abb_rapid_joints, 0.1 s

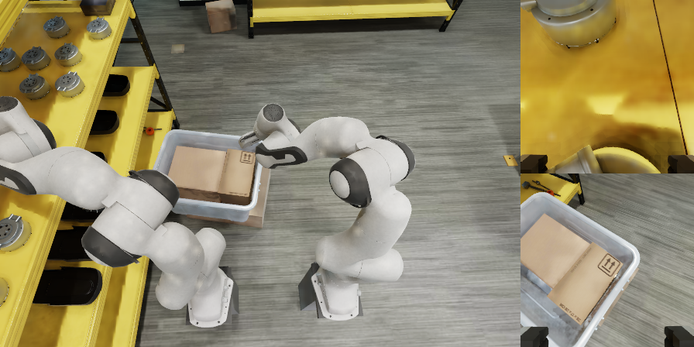R joints -14 14 40 -129 -22 158 62, 537 22 241, 31 14 -94, 43 -90 0, 76. L joints 54 -2 1 -110 19 119 7, 307 762 448, -10 33 -94, 99 -7 -13, 78. Camera -196 50 1261, 49 -2 -87, -5 -100 -1
T_ROB_R: MoveAbsJ [-14.3,13.6,40.3,-128.6,-21.8,157.5,62.3], vmax, fine, tool0;
T_ROB_R: g_MoveTo 76.4;
T_ROB_L: MoveAbsJ [54.2,-1.6,0.6,-109.5,18.6,119.4,7.5], vmax, fine, tool0;
T_ROB_L: g_MoveTo 78.0;

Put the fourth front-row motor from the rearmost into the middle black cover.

T_ROB_R: g_MoveTo 78.0;
T_ROB_L: MoveAbsJ [53.1,2.3,-0.5,-105.0,24.3,114.6,3.4], vmax, fine, tool0;
